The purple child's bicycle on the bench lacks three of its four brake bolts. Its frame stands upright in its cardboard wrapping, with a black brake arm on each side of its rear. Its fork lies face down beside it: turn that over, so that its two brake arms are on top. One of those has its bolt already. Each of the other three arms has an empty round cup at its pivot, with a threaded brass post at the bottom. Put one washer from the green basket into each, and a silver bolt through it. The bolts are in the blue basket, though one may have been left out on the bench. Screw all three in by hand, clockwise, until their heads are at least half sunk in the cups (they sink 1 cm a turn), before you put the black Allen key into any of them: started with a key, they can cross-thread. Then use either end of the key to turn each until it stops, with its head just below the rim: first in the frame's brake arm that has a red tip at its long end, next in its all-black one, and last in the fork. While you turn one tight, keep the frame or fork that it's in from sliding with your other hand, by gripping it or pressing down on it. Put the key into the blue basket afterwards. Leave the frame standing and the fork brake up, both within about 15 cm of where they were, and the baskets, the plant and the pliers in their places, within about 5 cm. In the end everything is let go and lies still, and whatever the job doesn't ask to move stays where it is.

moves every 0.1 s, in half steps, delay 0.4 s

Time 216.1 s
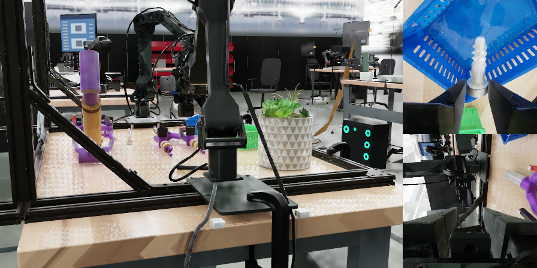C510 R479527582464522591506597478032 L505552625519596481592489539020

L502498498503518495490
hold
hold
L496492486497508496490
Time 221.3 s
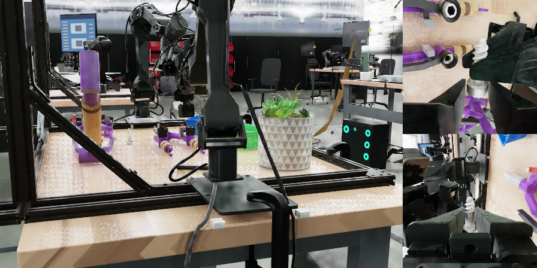C510 R479527582465523591506597478012 L476528578504577437532439427020

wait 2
L498488514516498500500
L498472529532498500500
L504466526540498501500
L510470513536498501500
L513472506533498502500
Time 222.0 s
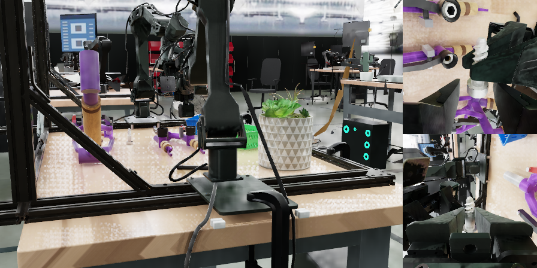C510 R479527582465523591506597478012 L476527578505578438532440427031

L515472506532498500500
L515472506532498500500
L515470506532498500500
L508482503520498501500
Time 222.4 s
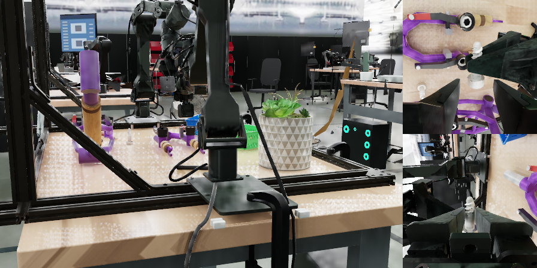C510 R479527582464523591506597478012 L477521581505591459533460415031

L502494502506500501500
hold
hold
hold
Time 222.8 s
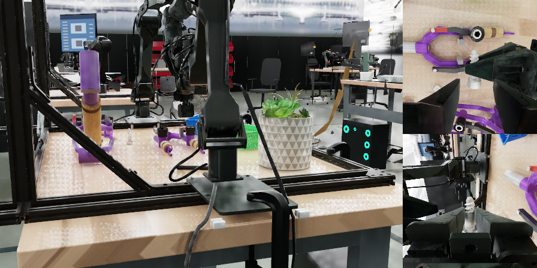C510 R479527582464523591506597478012 L480515582505598479534479408031

R498500500483508541490 L498498498497462508500
R500498500467516581490 L498498500494424517500
R500500500458520603490 L500500500493402521500
R500500500458520603490 L500500500495404521500
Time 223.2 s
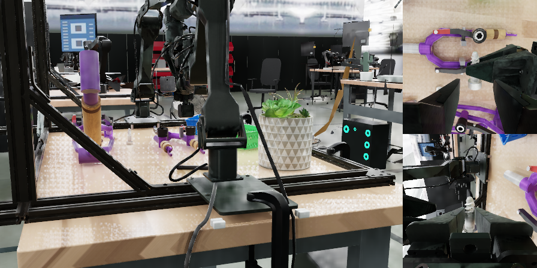C510 R479527582464523591506597478012 L481516582505598481535480408031

R500500500456520603490 L500500500495404521500
R500500500458520603490 L500500500493404521500
R500500500458522603490 L500502500493406519500
R498500498458520603490 L500500500493404519500
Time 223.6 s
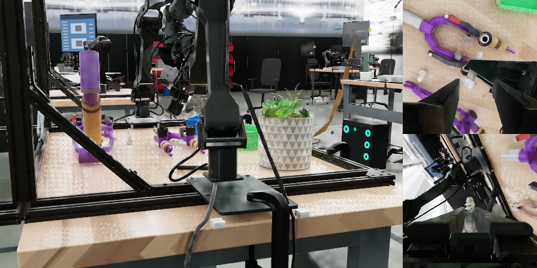C510 R479527582464523591454580462012 L480515583506598481576483437031

R500504498472512562490 L500500500496442513500
R500502500491504521490 L500500500499480506500
hold
hold
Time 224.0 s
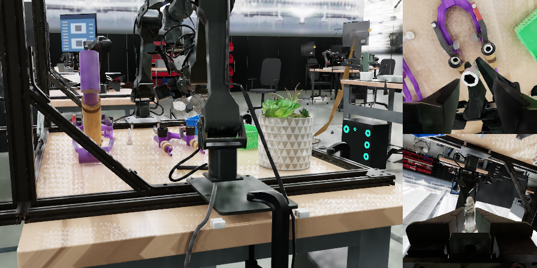C510 R480527582464523590410517459012 L479516583507598482600493498031

hold
hold
L500510500
L502528498
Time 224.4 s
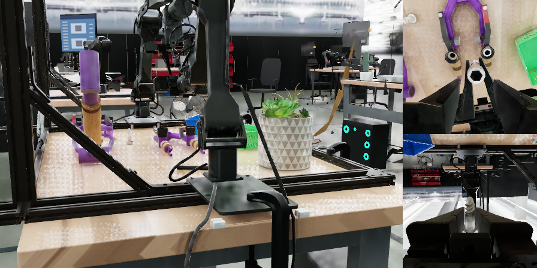C510 R480528582463523590407498463012 L479515583507598482599496515031

L502532498
L502518498
hold
hold
hold
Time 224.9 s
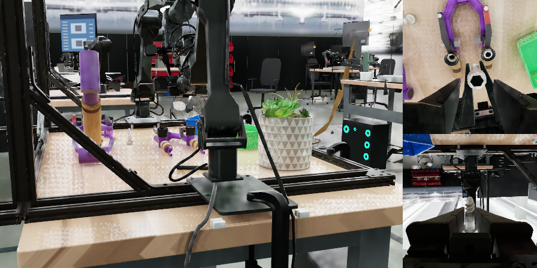C510 R480528582463523590407498463012 L479520582506598482599496515031

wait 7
L500500500502500500469
L500500500502500500469
L502500500500500498481
L500500500500500500481
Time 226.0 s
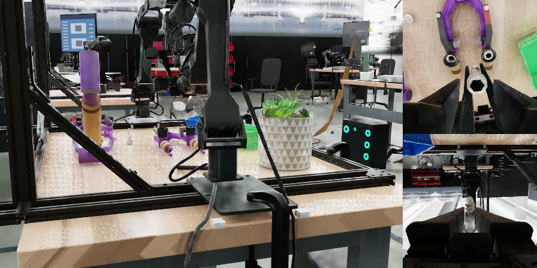C510 R480528582463523590407498463012 L479520582506598482599496515031

L500502500500500500481
hold
hold
hold
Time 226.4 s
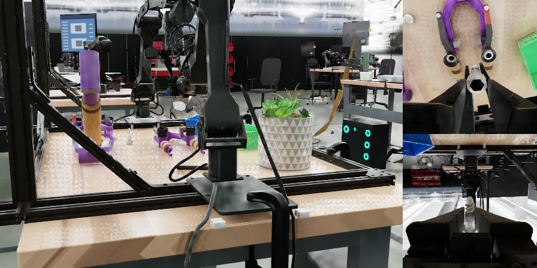C510 R480528582463524590407498463012 L479520582506598482599496515020

hold
hold
R500500498500500500522
R502500500498500500522
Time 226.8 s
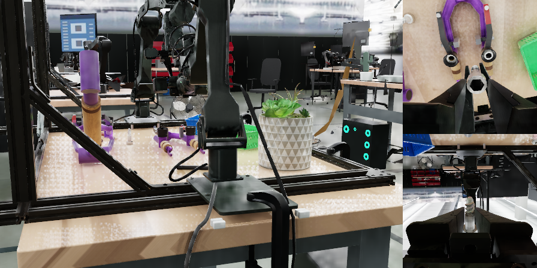C510 R480528582463524590407498463011 L479520582506598482599496515020

R500500500500500500518
hold
hold
hold
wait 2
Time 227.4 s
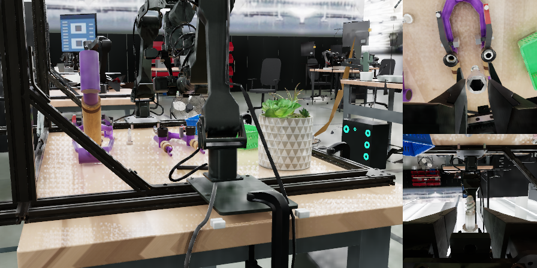C510 R480527582463523590407497463032 L479520582507598482599496515020

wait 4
L490470528
L478440558
L482436543485500494490
L496444513470500488490
L502472498479500491490
L502490500494500497490
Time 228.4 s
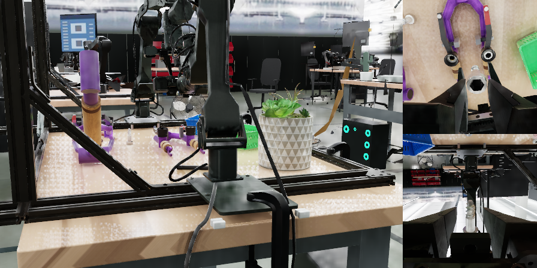C510 R480528582463523590407497463032 L477514587507598482599496515020

hold
hold
hold
L493504491500502498490
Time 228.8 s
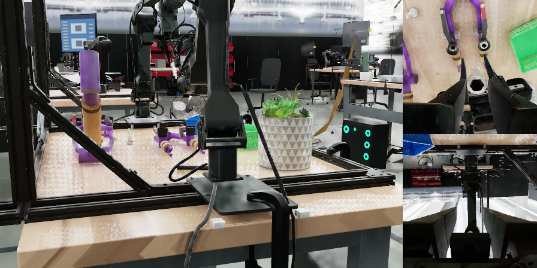C510 R480528582463523590407497463032 L477507589512594469598493516020

L476512475502508498490
L449524452503518495490
L420534434505524493490
L392544422503530492490
L368550421503534492490
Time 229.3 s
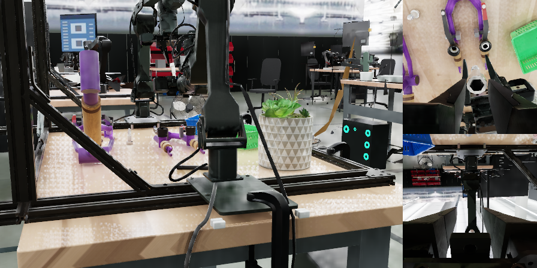C510 R480528582463523590407497463032 L475508587512595470599492513020

L349556428503538490490
L337558442503538490490
L333556456501536490490
L341552475499532490490
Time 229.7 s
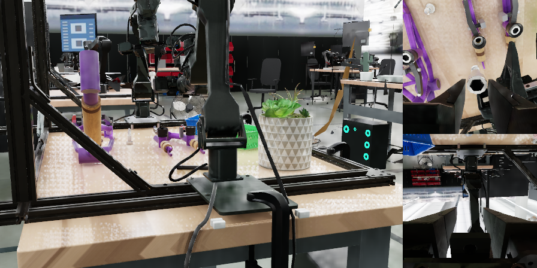C510 R480528582463523590407497463032 L455517573511595470599486493020

L363544488497528490490
L393536499499522494490
L436522501499512496490
L474508500
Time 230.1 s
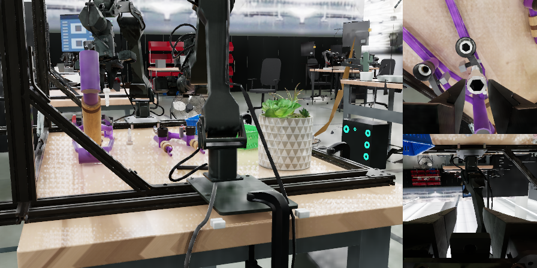C510 R480528582463523590407497463032 L426527564510594468593480470020

L496502501
L500500500
hold
hold
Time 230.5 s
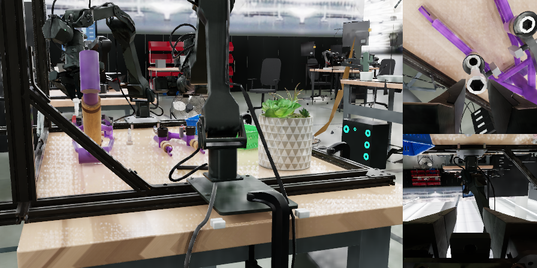C510 R480528582463523590407497463032 L408533564510594466588476459020

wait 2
L500504500
L501508496502500500490
L502510498
L501510496504500499490
L499510496
L499510496
L499508496502498500490
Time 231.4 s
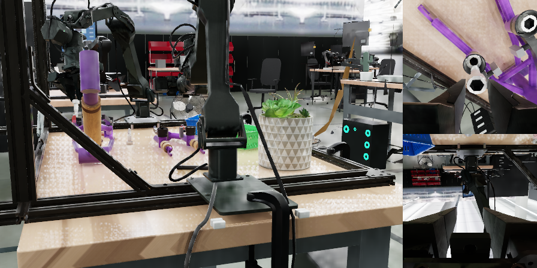C510 R480528582463523590407497463032 L408534563510594467588476459020

L499508496
L500508498
L502510498
L502512498
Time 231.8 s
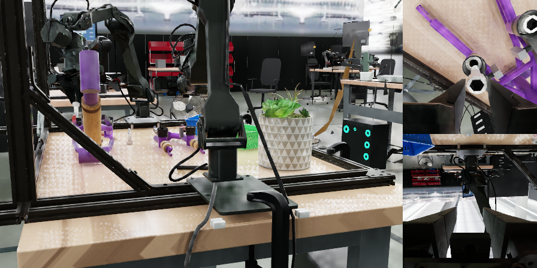C510 R480528582463523590407497463032 L408536563510594468588476459020

L499510496
L499510496
L499510496
L499510496
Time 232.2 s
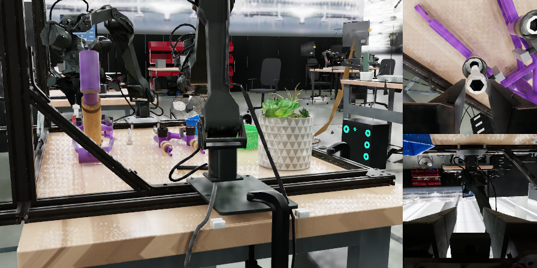C510 R480528582463523590407497463032 L408537562511594468588476459020

L499510496
L499510496
L502512498
L502514498502498502490
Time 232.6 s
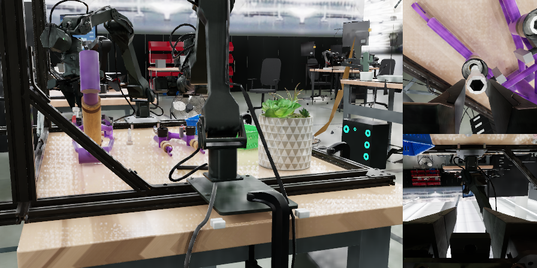C510 R480528582463523590407497463032 L408539561511594468588476460020

L501512494
L501510496
L501508496
L500510498
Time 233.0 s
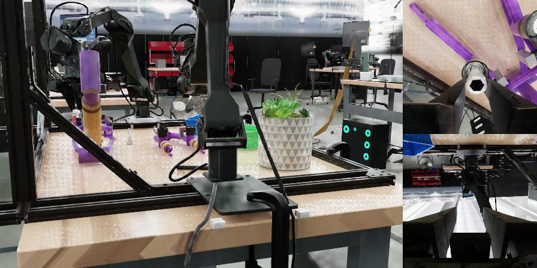C510 R480528582463523590407497463032 L408541561511594469588477460020

L500508498
L500508498
L501510496
L501512496
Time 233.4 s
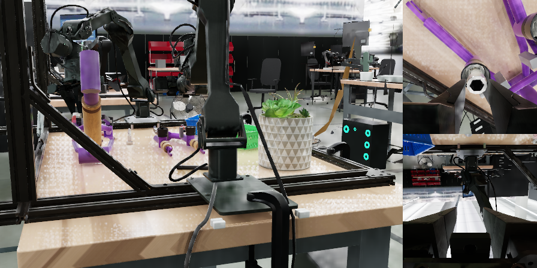C510 R480528582463523590407497463032 L408543560510595469589478460020

L502508498
L500506500
L500500500
hold
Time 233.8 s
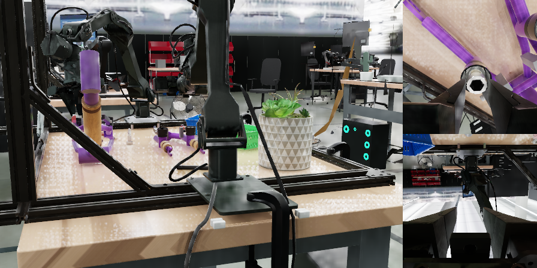C510 R480528582463523590407497463032 L408544560510595469589478460020

hold
hold
hold
R500500500515492462500 L500502500504544485507
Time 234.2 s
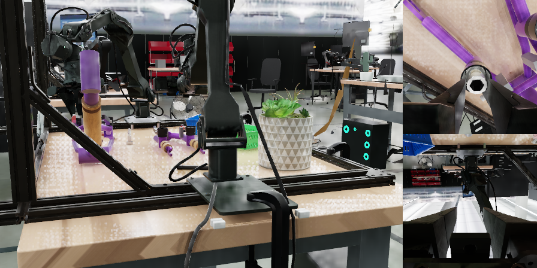C510 R480528582463523590407497463032 L408544560510595469589478460020

R500500500532484421500 L500504500508586469500
R498498500541480400500 L500502500509610460500
R500498500543480399500 L500502500509608460500
R500496500543478401500 L500504500511608462500
R500498500541480402500 L500504500511608462500
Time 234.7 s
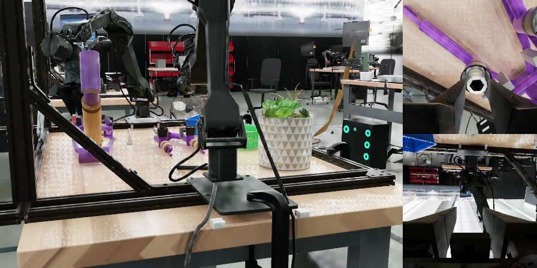C510 R480528582464524590409514460032 L409544560510595469579474445020

R500500500541480402500 L500502500511610460500
R498500500541480402500 L500502500509608460500
R500500500541480402500 L500502500509608462500
R502500502541480402500 L500504500511608462500
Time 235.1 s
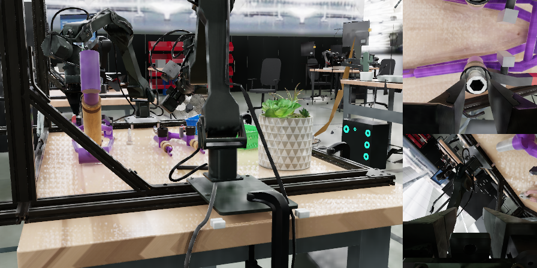C510 R479527582464523591458583463032 L410544559509595469501469405021

R500500502541480402500 L500504500511608460500
R500500500541480400500 L500502500511608460500
R500500500543480399500 L500504500511610460500
R500500500543480401500 L500504500511608460500
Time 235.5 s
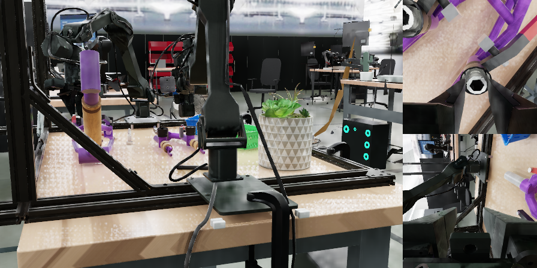C510 R478527582464522591518597483032 L409545558508595469436481426021

R500498500541480402500 L500502500509608460500
R500500500541480402500 L500502500509608462500
R500500502524488440500 L502504502511608462500
R500498502507496481500 L502502502511608460500
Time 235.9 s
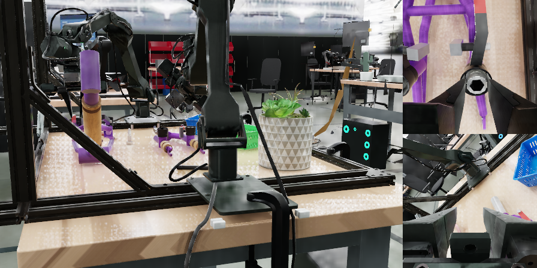C510 R478527582463522591576563516032 L409545557508595470401506491021

L500502500511608460500
L500502500511608460500
L500504500511610460500
L500502500509610460500
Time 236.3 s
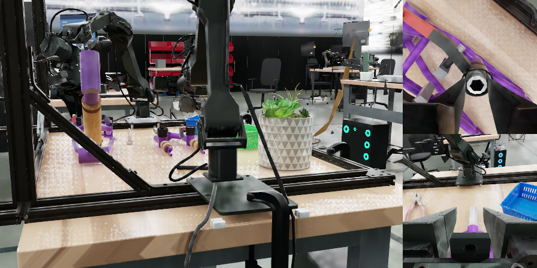C510 R478528581463521590593512535032 L408545557509595471426526563021

L498504500511608462500
L500504502511608462500
L500502500509608462500
L500504500509610460500
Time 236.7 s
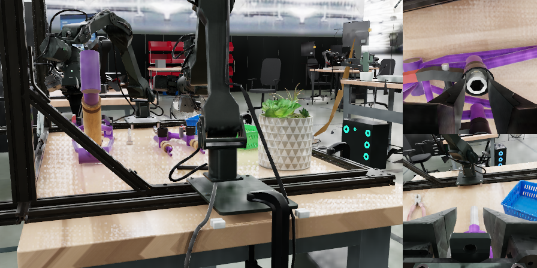C510 R478528582463522590593514535032 L408546558510595471497529596021

L498502500511608460500
L500502502511610460500
L500500500509608460500
L500502500511608460500
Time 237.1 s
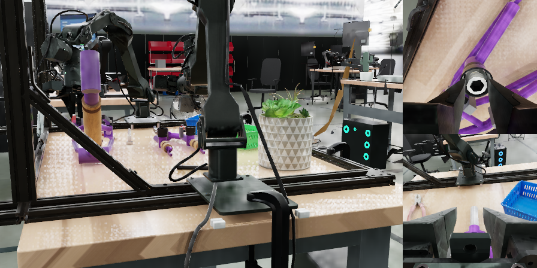C510 R478528582463522590593514535032 L408546559510595470577512563021

L500500500507566477500
L500500500501522494500
hold
hold
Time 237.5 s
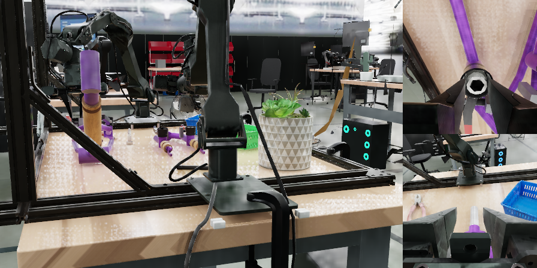C510 R478528582463522590593514535032 L408547559511595469599487493021

hold
hold
L500502500502500500514
L500502500502500500508
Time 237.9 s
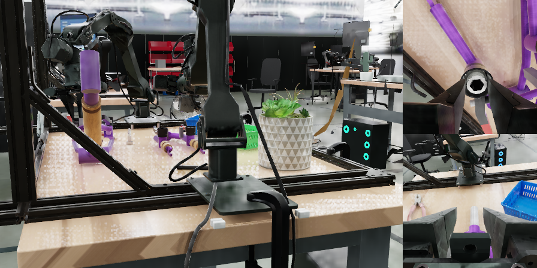C510 R478528582463522590593514535032 L408547559510595469597484483021

hold
hold
hold
hold
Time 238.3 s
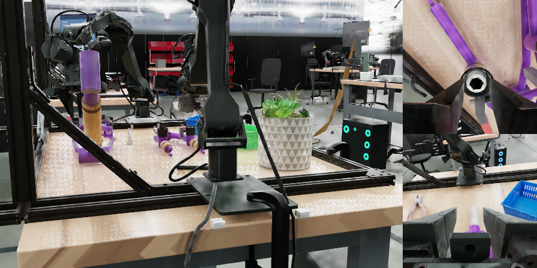C510 R478528582463522590593514535032 L408546559510595469597484483030

hold
L495476511
L495452519
L496416513498500500512
L499394508500500500512
L500428502498500500508
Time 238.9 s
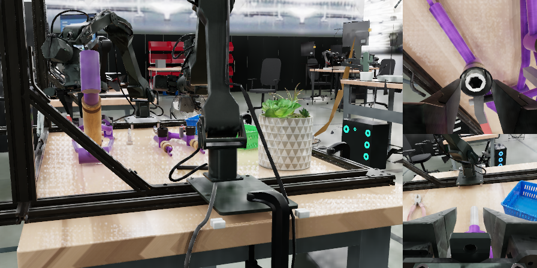C510 R478528582463522590593514535032 L409546559510595469597484483029

L499476504
hold
hold
L500496500
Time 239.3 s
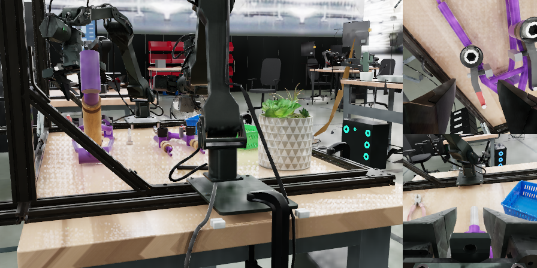C510 R478528582463522590593514535032 L408529561510595469597484482040

L500496500
hold
hold
hold
hold
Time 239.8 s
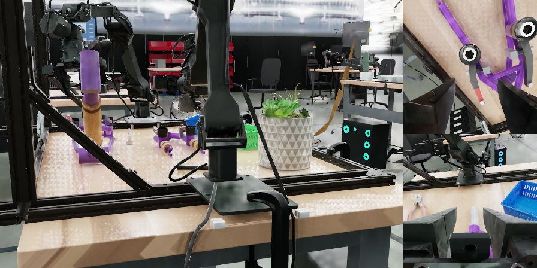C510 R478528582463522590593514535032 L408530561510595469597483482040

L508506503502494502500
L534522510507478507500
L565540521512456514500
L590558538519436520500
L600564551519424522500
L602568565521420521500
L595566572521418521500
